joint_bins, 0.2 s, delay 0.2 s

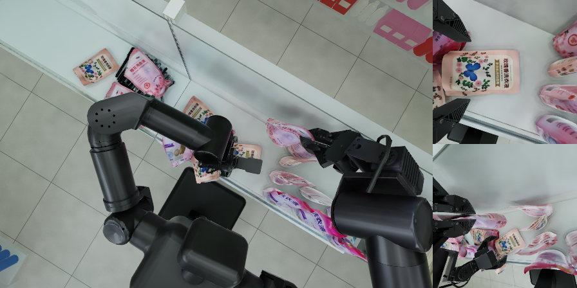R joints 16 -153 -50 -89 92 -47 -64, 445 -81 359, 14 42 -90, -98 17 -7, 10. L joints 57 145 69 -127 132 58 35, 325 53 36, 21 -15 -96, -93 -34 -15, 103. Camera 265 93 989, 7 4 -100, 51 -86 0

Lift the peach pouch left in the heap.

128 128 128 128 128 128 128 0 129 129 123 119 134 114 149 255
